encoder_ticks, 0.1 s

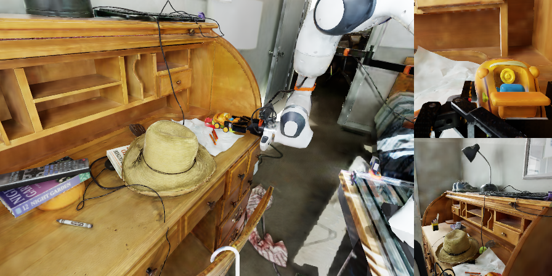R joints -37 54 -13 -114 145 93 20, 550 -426 47, 99 -15 -1, -15 -99 -8, 84. Camera 385 461 439, 24 -84 -48, -95 -31 6
1623,2662,1896,756,3694,3103,2274,84

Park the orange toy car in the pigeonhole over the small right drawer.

1624,2659,1894,753,3692,3102,2273,80
